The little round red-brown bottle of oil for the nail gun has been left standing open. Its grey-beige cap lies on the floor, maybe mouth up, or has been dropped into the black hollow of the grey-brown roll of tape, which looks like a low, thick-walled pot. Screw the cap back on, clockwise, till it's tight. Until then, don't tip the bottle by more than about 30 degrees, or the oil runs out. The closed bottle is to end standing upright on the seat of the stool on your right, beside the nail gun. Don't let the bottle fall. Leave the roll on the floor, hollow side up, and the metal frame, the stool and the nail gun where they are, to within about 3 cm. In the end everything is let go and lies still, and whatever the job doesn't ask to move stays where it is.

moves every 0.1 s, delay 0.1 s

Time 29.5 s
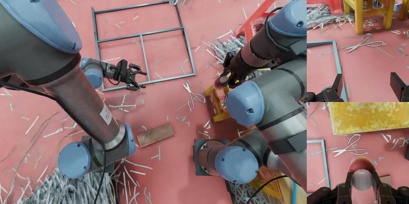C576 R572638306500600500515500401031 L491696328588546494493500400072

R566504474
R560510476
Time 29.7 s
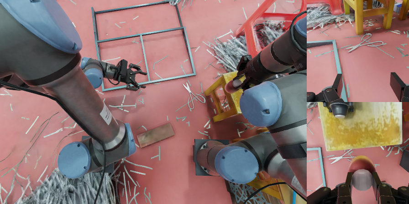C576 R584637302500600500515500401031 L491696328588546494493500400072

R551512479
R531518487
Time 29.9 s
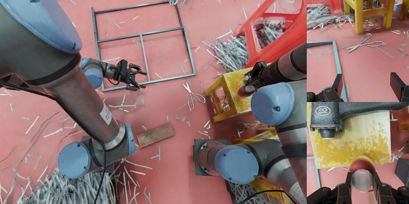C576 R595639297500600500515500401031 L491696328588546494493500400072

R517523493
R504524498
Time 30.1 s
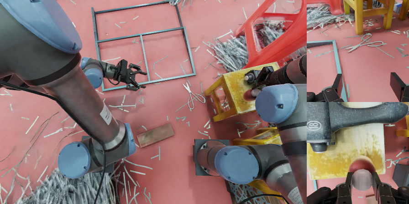C576 R600642295500600500515500401031 L491696328588546494493500400072

R502522499
R500515499
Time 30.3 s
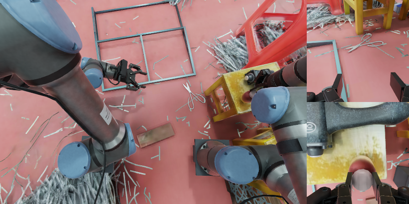C576 R601647295500600500515500401031 L491696328588546494493500400072

R500511500
R500505500
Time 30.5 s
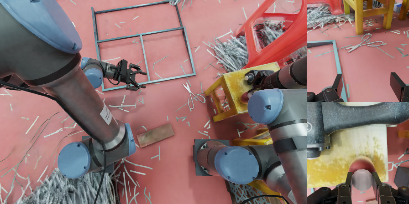C576 R601649295500600500515500401031 L491696328588546494493500400072

R500503500
hold
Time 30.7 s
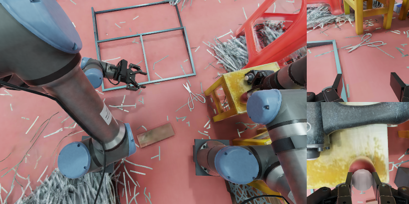C576 R601650295500600500515500401031 L491696328588546494493500400072

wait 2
R500502500
R500502500
R500503500
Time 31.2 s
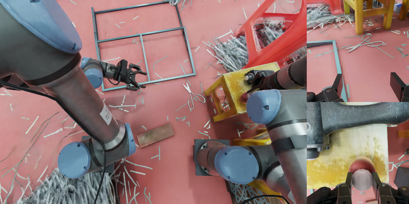C576 R601651295500600500515500401031 L491696328588546494493500400072

R500502500
R500502500
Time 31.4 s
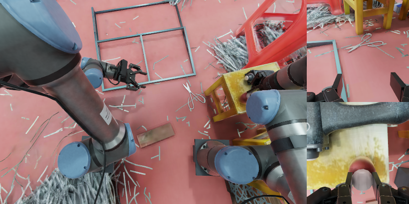C576 R601651295500600500515500401031 L491696328588546494493500400072

R500502500
R500500500
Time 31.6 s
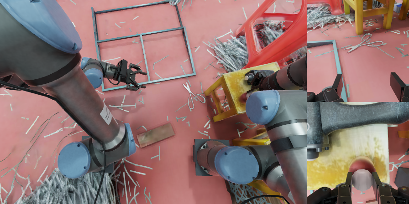C576 R601651295500600500515500401031 L491696328588546494493500400072

hold
R500499500
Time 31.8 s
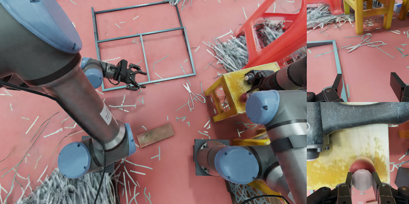C576 R601651295500600500515500401031 L491696328588546494493500400072

R500498500
hold
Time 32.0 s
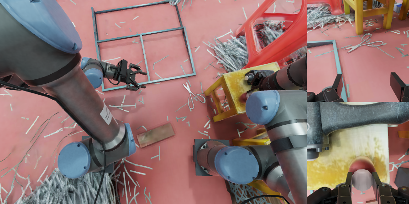C576 R601651295500600500515500401031 L491696328588546494493500400072

hold
hold
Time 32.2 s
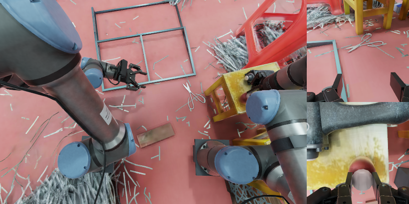C576 R601651295500600499515499401031 L491696328588546494493500400072

R500499501500500500521
R500499501500500500521
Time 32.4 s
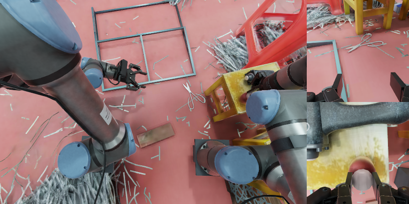C576 R601651295500600499515500401031 L491696328588546494493500400072

R500499500500500500521
R500499500500500500516
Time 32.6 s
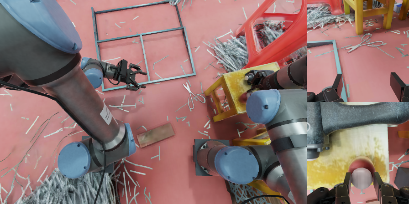C576 R601651295500600499515500401042 L491696328588546494493500400072

R500492500
R500485500
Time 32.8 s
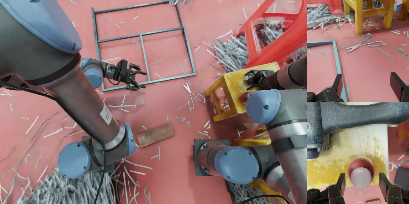C576 R601650295500600499515499401052 L491696328588546494493500400072

R499472501
R499465502
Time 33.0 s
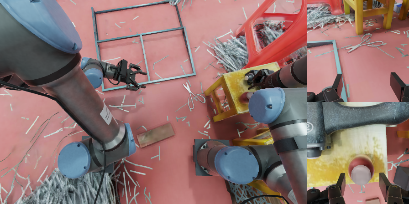C576 R601647295500600499515499401052 L491696328588546494493500400072

R496455505
R494451507
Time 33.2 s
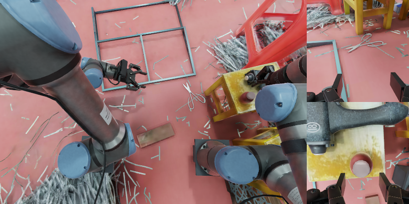C576 R601640295500600499515499401052 L491696328588546494493500400072

R492452509
R493456509
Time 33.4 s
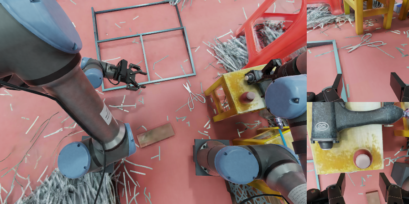C576 R600631297500600499515500401052 L491696328588546494493500400072

R495470507
R496479505
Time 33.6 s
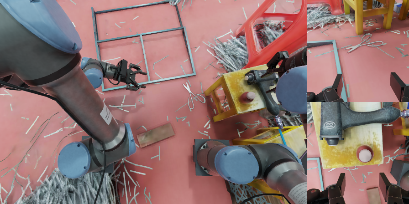C576 R598623298500600500515500401052 L491696328588546494493500400072

R498492502
R499496501
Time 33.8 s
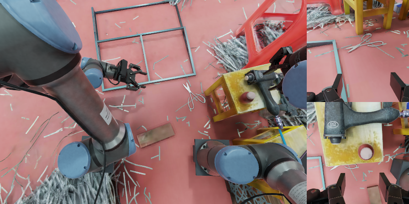C576 R598620299500600500515500401052 L491696328588546494493500400072

hold
hold
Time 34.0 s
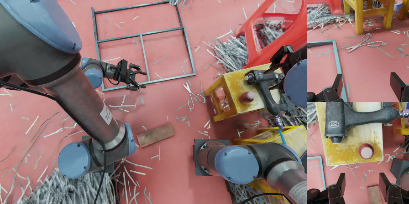C576 R598619299500600500515500401052 L491696328588546494493500400072

hold
hold
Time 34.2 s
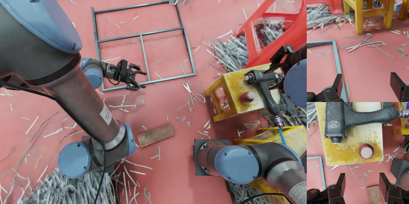C576 R598620299500600500515500401052 L491696328588546494493500400072

hold
hold
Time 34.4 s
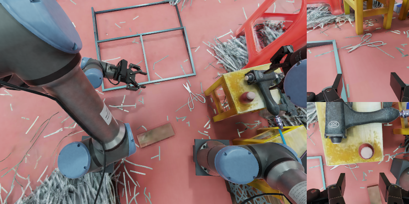C576 R598620299500600499515500401052 L491696328588546494493500400072

hold
hold
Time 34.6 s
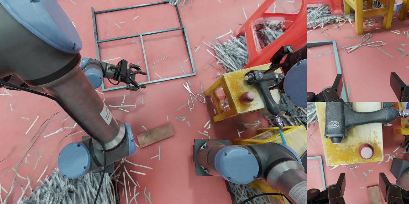C576 R598620299500600499515500401052 L491696328588546494493500400072

hold
hold
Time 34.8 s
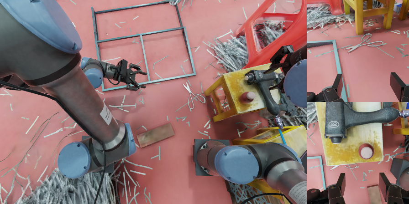C576 R598620299500600499515500401052 L491696328588546494493500400072

hold
hold
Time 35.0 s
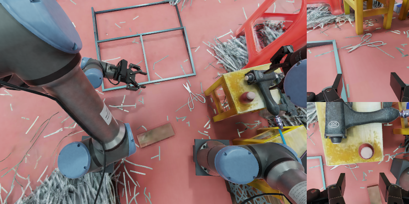C576 R598620299500600499515500401052 L491696328588546494493500400072

done
